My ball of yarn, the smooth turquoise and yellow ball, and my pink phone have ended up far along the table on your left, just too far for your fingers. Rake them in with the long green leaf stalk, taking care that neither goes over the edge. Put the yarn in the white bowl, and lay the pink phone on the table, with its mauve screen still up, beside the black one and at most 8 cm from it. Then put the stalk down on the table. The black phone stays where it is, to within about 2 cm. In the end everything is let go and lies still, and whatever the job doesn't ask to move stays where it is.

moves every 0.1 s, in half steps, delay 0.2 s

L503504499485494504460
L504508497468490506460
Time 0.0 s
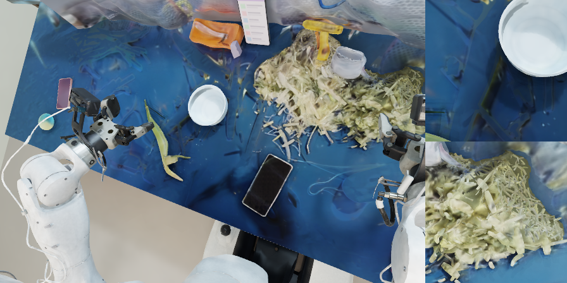C566 R541638275512556582599500486121e520635152 L394636292543557570585500447120e364624175

L513498502468492506460
L511498505468490506460e443490579
L510500503468490506460e432480585
L504506500466492510472
L508504502464490509487
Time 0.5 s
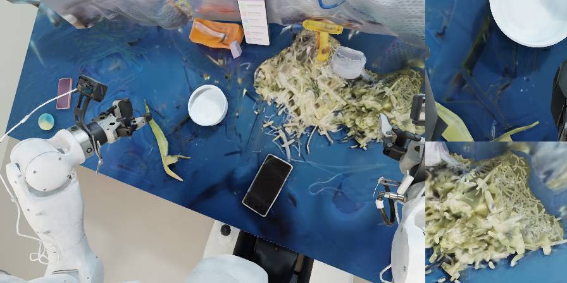C566 R541638275512556582599500486121e520635152 L395639291531581550591489460043e351619193

L505504503464490509500e383394605
L497508501465492512500e409386603
L496510500465492512500
L498508504465490512500
L501506503465488512500e482406591
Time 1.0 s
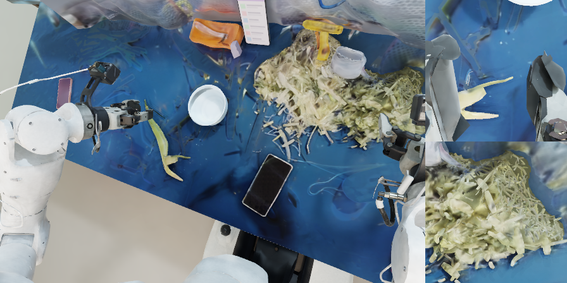C566 R541638275512556582599500486121e520635152 L397642290522595522595484474035e334599217

L497504505465488512500e493408586
L496504507466488510500
L498502508469486509500
L501504503471486510500
L501506503474484512500
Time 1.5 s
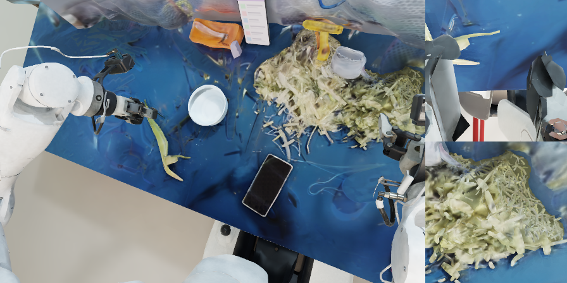C566 R541638275512556582599500486121e520635152 L398644288515599493598484489035e333582235

L503508499477482511500
L508510493483478512500
L511514487487476513500
L514518480489476513500
L511520478494472513500
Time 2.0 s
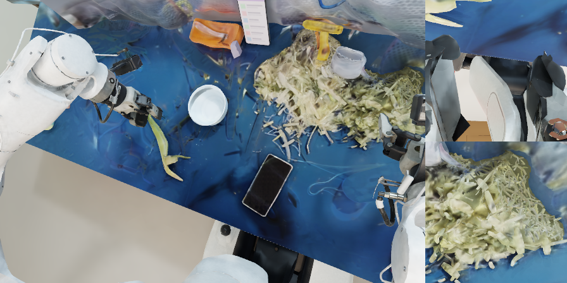C566 R541638275512556582599500486121e520635152 L400648286508597476599495513035e339570246

L510512485498484508500
L500512487505478518500e537352538
L501518480506468523500e555354538
L489526472510460529500e563364531
L478532467513454533500e555396520
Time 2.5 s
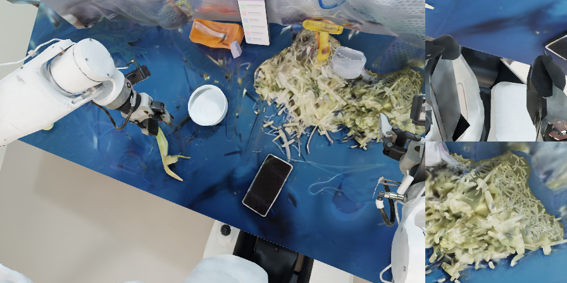C566 R541638275512556582599500486121e520635152 L406652280507596475596500529035e344556251

L470538461517452533500e533434510
L466542452519454534500e522460504
L462544441522460533500e522472506
L460546436523464531500
L455546433524470528500
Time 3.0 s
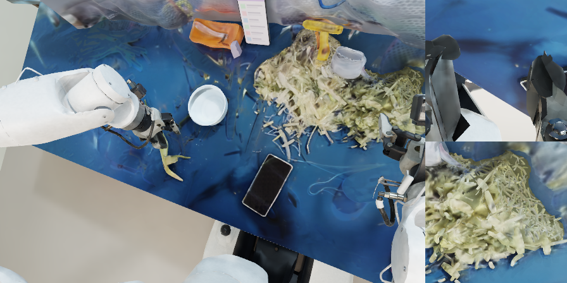C566 R541638275512556582599500486121e520635152 L403660272495599489580511559035e352545255

L455544433524476523500e523502516
L458542435522482520500e526514520
L459540444520486519500
L476526459508494511500
L480522463507494508500
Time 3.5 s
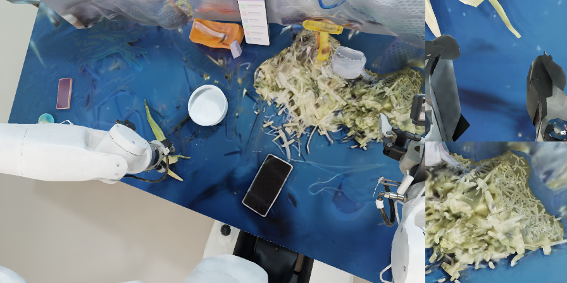C566 R541638275512556582599500486121e520635152 L392670260477597509565509575035e357547258

L477524471515490510500
L475526461512492512500
L484516474505496507500
L488512479503498504500
L487512485506496505500
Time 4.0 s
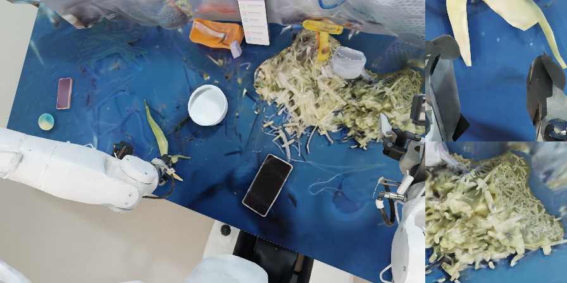C566 R541638275512556582599500486121e520635152 L388674254470594516560506580035e360553261

L487514480506496505500
L491512482504496504500
L492508485503498504500
L495508488504498502500
L495508488504498502500
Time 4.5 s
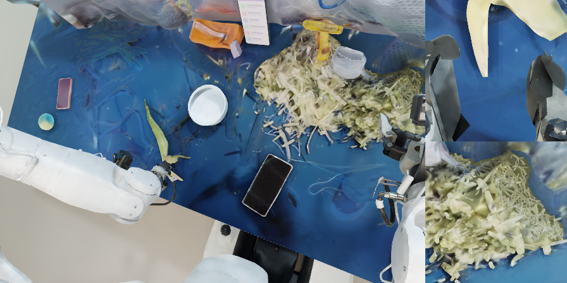C566 R541638275512556582599500486121e520635152 L385677251465592520557503582035e363558263

L493506488503498504500
L492506489503498504500
L497504492
L500502496
hold
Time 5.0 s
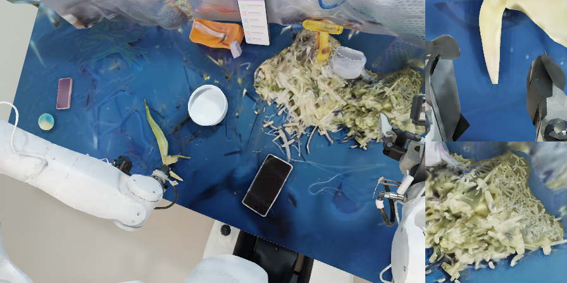C566 R541638275512556582599500486121e520635152 L383678249463590522555502583035e365561264

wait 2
L502530496
L503552495
L501544494
L498536499
L496534503
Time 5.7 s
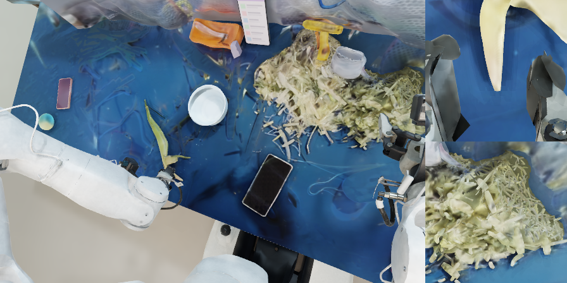C566 R541638275512556582599500486121e520635152 L384686248463590522555502583035e367567264

L495532502
L495526502
L496520503
L497514501
L497512501
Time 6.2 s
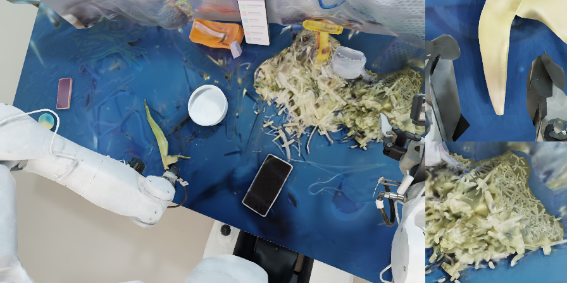C566 R541638275512556582599500486121e520635152 L383692249463590522555502583035e369571264

L496512503
L496512504
L495510502
L495508502
L495508502
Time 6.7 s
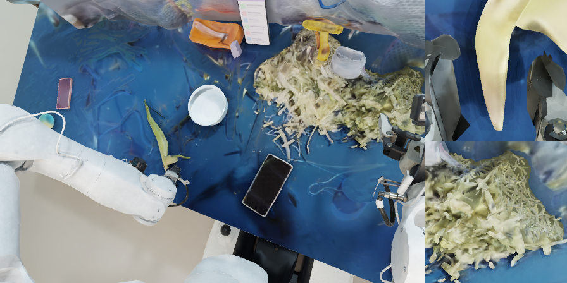C566 R541638275512556582599500486121e520635152 L382695250463590522555502583035e369573264

L497506501
hold
hold
hold
hold
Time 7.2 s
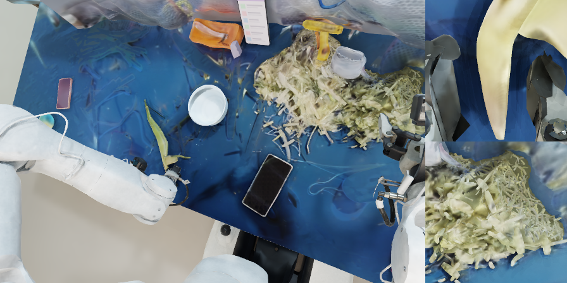C566 R541638275512556582599500486121e520635152 L382696250463590522555502583035e369574264

L500500500500498500465
L500500500500498500465
L499500502500500500479
L499500502500500500486
L500500500500500500486
L500500500500500500486
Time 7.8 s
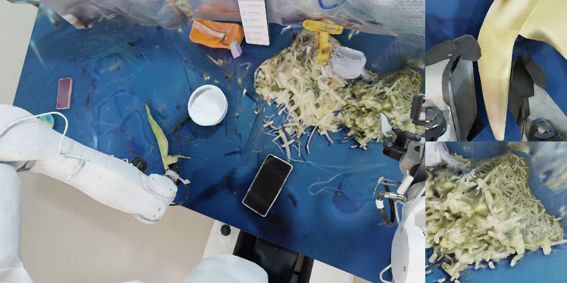C566 R541638275512556582599500486121e520635152 L382696250463590522555502584015e368571264

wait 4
L479464503499502502490
L459428507498504504490
L446432509499504506490
L444452510499504506490
L437460509497506505490e443454474
L437462509497506505490e442454469
L437464507499502506490
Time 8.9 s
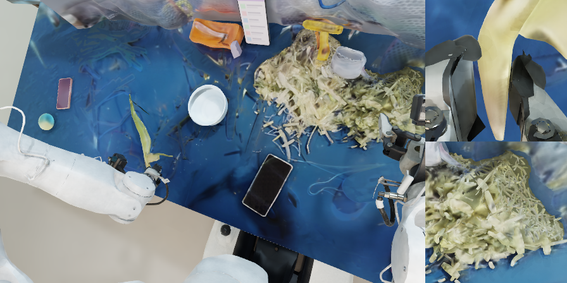C566 R541638275512556582599500486121e520635152 L366681252460589522559507580015e357558260

L438466508499504506490
L435470506496504507490
L433472505496504507490
L432476502496504507490
L429480499496504509490
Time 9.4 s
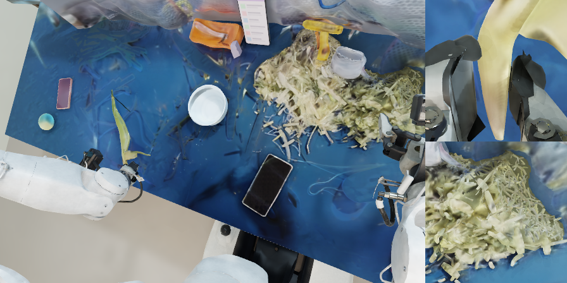C566 R541638275512556582599500486121e520635152 L350674253455587522562513577015e348547253

L428486498496504509490
L426490497497502510490
L424492496496502512490
L427496495496504509490
L426496497496504509490
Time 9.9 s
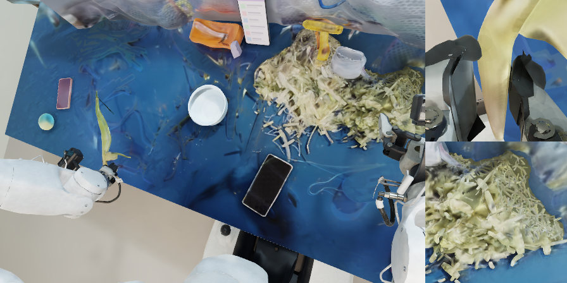C566 R541638275512556582599500486121e520635152 L332671252449584519564521574015e346541250

L424494496495504511490
L424494496497504510490
L425496494497504510490
L424496492495502511490
L426496492495502511490
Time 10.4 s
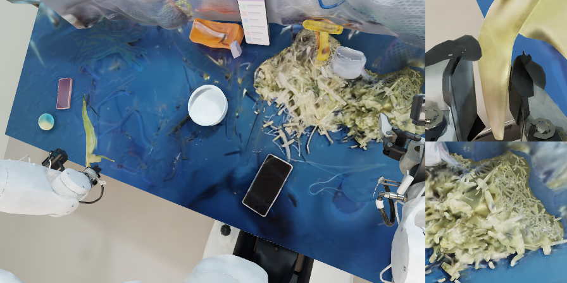C566 R541638275512556582599500486121e520635152 L313671250443581518564529571015e347541250

L427496495496504509490
L426498492496504509490
L424496492495504511490
L425498490495504511490e501520507
L426498492496504509490
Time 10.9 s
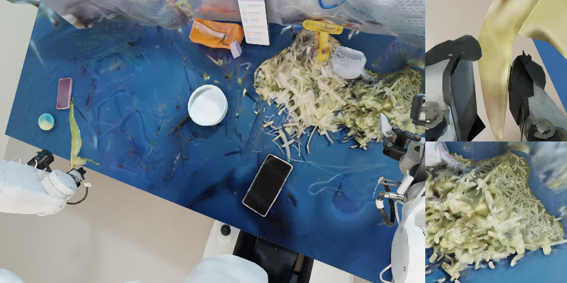C566 R541638275512556582599500486121e520635152 L296670249438577516564537567015e346543251

L424496492495504511490
L424496492495504511490
L427498491496504509490
L426496492496504509490
L426496492495504511490
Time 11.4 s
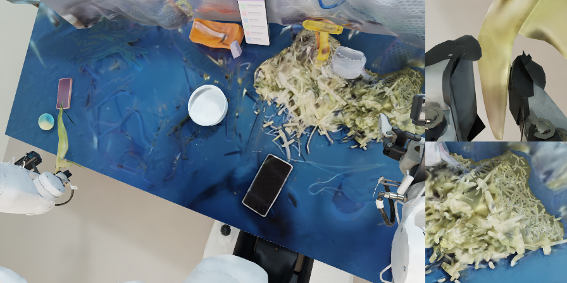C566 R541638275512556582599500486121e520635152 L278670247433572516563545563015e344549250

L426496492495504511490
L427498491496504509490
L426498492497504510490
L428498493497504510490e486534488
L428498493496504509490e486534488
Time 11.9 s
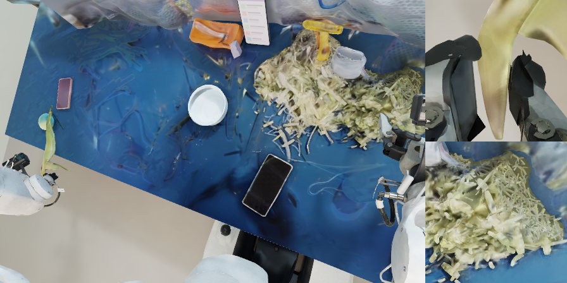C566 R541638275512556582599500486121e520635152 L259669246427567516561553559015e339555247

L428498493496506509490
L426498492496506509490
L426498492496504509490
L427498495497504510490
L428498496497504510490
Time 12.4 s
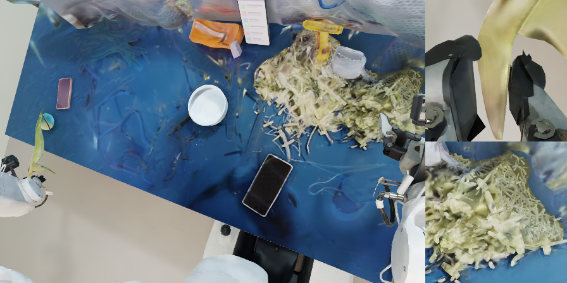C566 R541638275512556582599500486121e520635152 L238668244422561517559560554015e334564241

L455500496497502505490
L463504498
L459510502499502502490
L456506498
L473504496
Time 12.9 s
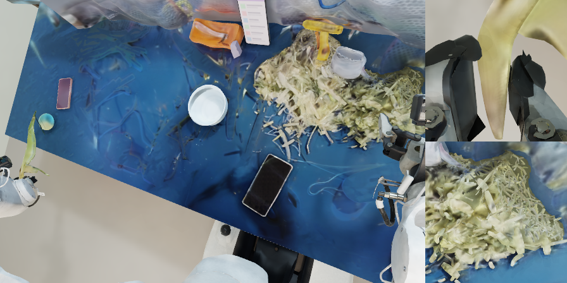C566 R541638275512556582599500486121e520635152 L227669244421558517557563552015e331572236

L480506499
L480508504
L481506502
L486506502
L488506501
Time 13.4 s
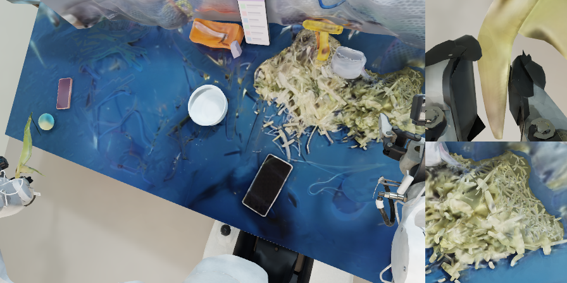C566 R541638275512556582599500486121e520635152 L221670244420558517557563552014e330579232

L490506502
L491506500
L492506503
L493506501
L497504501
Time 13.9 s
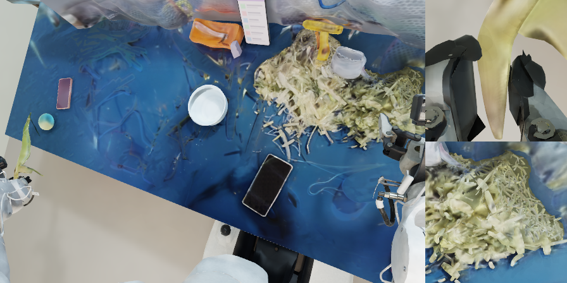C566 R541638275512556582599500486121e520635152 L218671244420557517557564552014e330583230

hold
L502504501
L502504501
L502504501
hold
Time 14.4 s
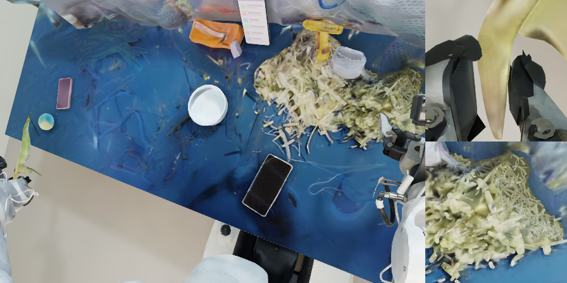C566 R541638275512556582599500486121e520635152 L217671244420557517557564552014e331586229

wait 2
L513528502502494501490
L523554503504490502490
L528562503502498501490
L518550500501506503490
L508524502499516502490
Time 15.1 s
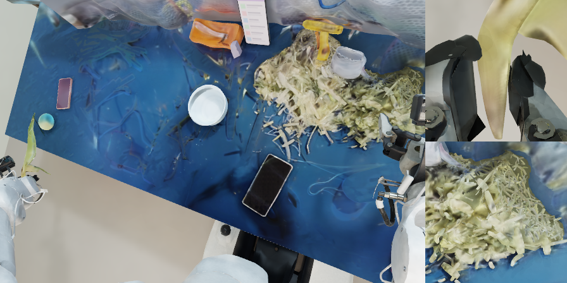C566 R541638275512556582599500486121e520635152 L221680245419557516555563555014e332591228

L505506507499524502490
L503494508499524502490
L504494504498522499490
L508494506498522499490
L509494504499520502490
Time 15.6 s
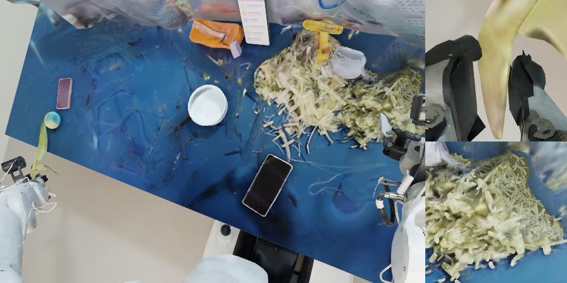C566 R541638275512556582599500486121e520635152 L224683249424557533565562543014e334594226

L535498497499512502490
L560500492
L572500493e492428547
L572500495e486428529
L572500493506490496490
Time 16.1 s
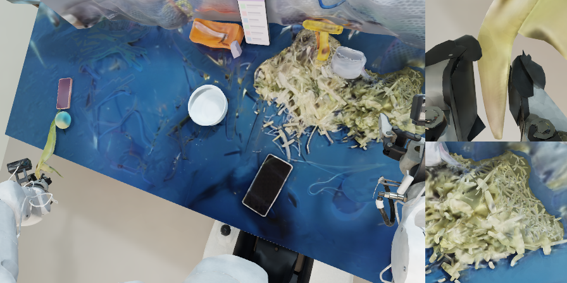C566 R541638275512556582599500486121e520635152 L235682248427556538568565535014e334588232

L577504493502490496490
L574504499501494498490
L575508506
L574508508
L574508508e494474499
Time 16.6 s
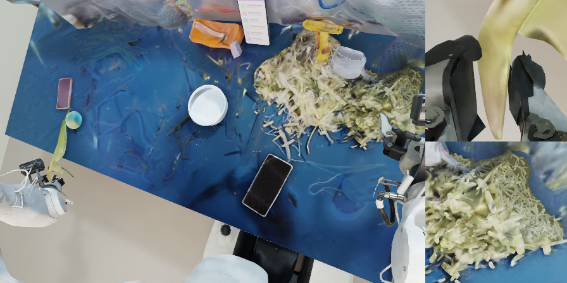C566 R541638275512556582599500486121e520635152 L253683247425556535566564540014e332576237

L576506508e491476496
L574504508
L576504508
L575504506
L578504505
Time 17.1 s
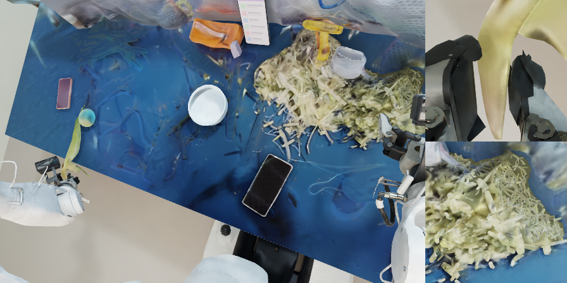C566 R541638275512556582599500486121e520635152 L272684248425556535566564540014e332571238

L579504503
L579504503e496498496
L577504502e497502496
L575504497
L575504497
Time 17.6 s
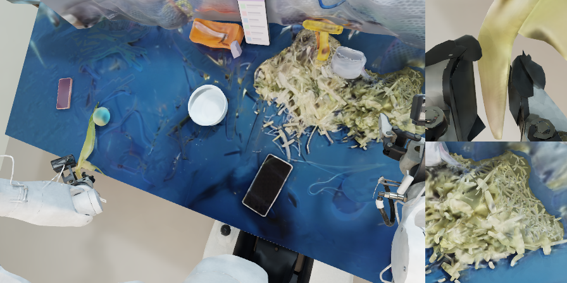C566 R541638275512556582599500486121e520635152 L289684249425556535566563540014e333570240

L579504499
L577504498
L577504498
L577504498
L577504498
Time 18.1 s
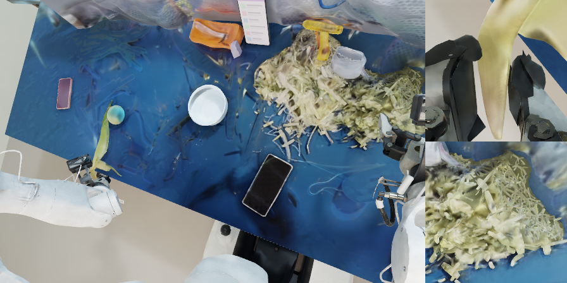C566 R541638275512556582599500486121e520635152 L310684249425556535566564541014e338574244

L578502496e546522538
L578502496e554522544
L577502502
L576502500
L573502496e578518545
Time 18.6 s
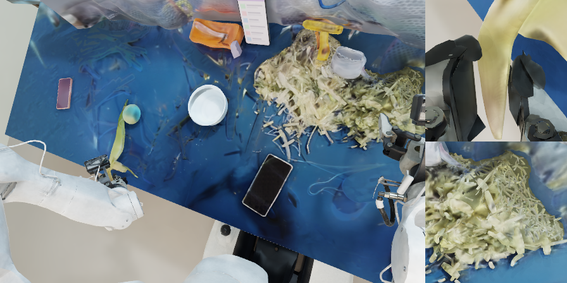C566 R541638275512556582599500486121e520635152 L327684248425556535566564540014e347579251

L548502497e575508543
L539498508
L536498500
L530500502e551502523
L503486504e535482519
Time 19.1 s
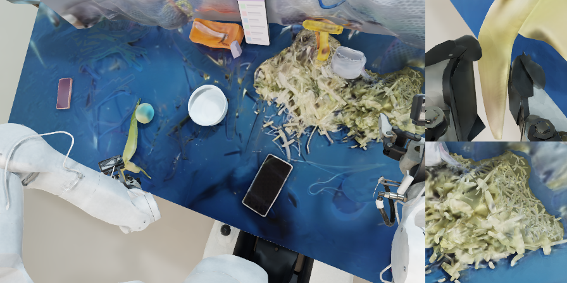C566 R541638275512556582599500486121e520635152 L340685247425556535566563540014e360581259

L481470506
L473468505
L470472503e512466512
L480484499e522478513
L495492506
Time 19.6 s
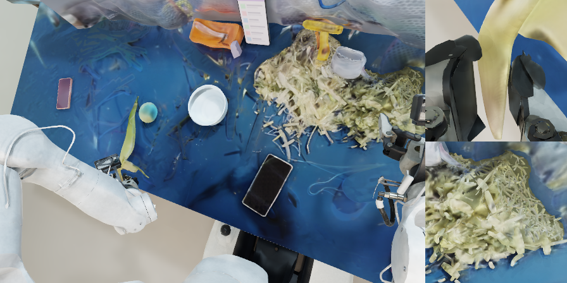C566 R541638275512556582599500486121e520635152 L335679247425557535566563540014e364577261

hold
hold
hold
L462470508
L424444514497498501490
L402430514496496504490e470408497
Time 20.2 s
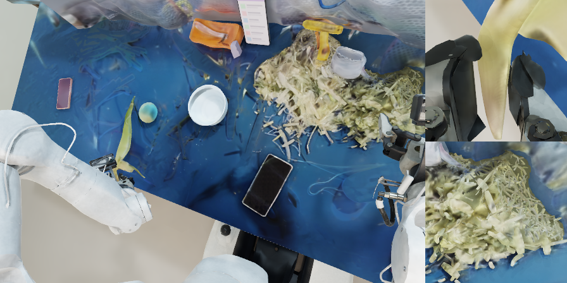C566 R541638275512556582599500486121e520635152 L330675249426557535567563539014e364569262

L402432519e487410496
L412448521498500504490
L423464516
L428480516500498504490
L425490517498498504490
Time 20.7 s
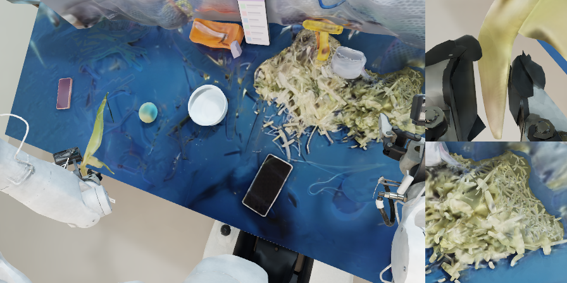C566 R541638275512556582599500486121e520635152 L311664252425557533566565537014e359555261

L425498517
L425498517500500504490
L426500515497500505490
L424502514
L424500514498498504490
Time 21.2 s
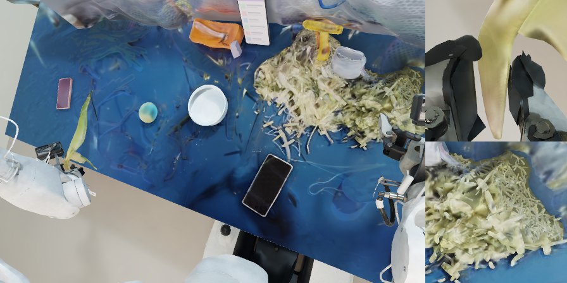C566 R541638275512556582599500486121e520635152 L291664257424557531564567536014e356554259

L423500511
L426500515496500503490
L424500514
L426500515498500504490
L423500511
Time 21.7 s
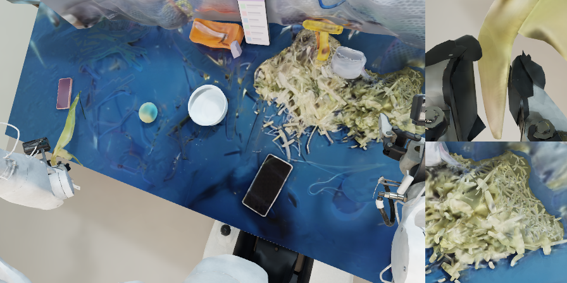C566 R541638275512556582599500486121e520635152 L274665260423557529564569535014e353557258

L424500514496500503490
L424500514
L426500515498502504490
L425502512497500505490
L427502513
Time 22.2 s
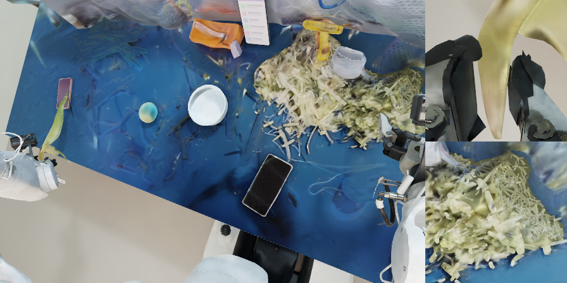C566 R541638275512556582599500486121e520635152 L256665264422556528562571533014e348563254

L428502516496500503490
L424502514
L428500516
L454498507
L461500507498502504490
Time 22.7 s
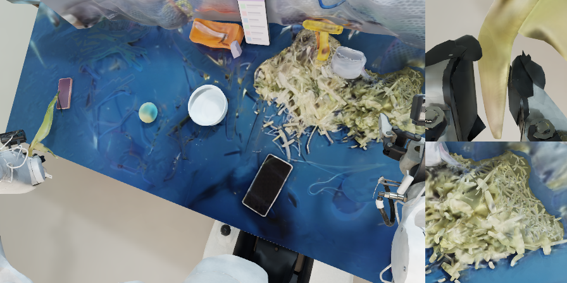C566 R541638275512556582599500486121e520635152 L238667267421556526561572532014e342571249

L458506508
L456504507496500503490
L470502503
L478502505e486518478
L478506500e486520475
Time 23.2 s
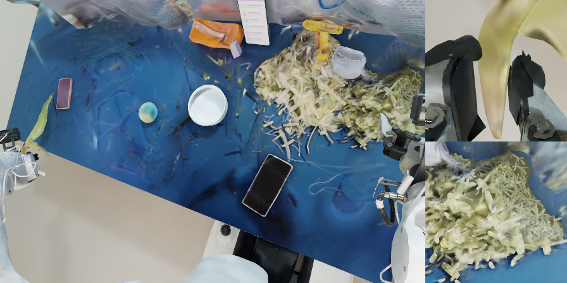C566 R541638275512556582599500486121e520635152 L229668269420555525560574530014e338579243

L478504500
L484504501
L486502502
L486502502
L487504503
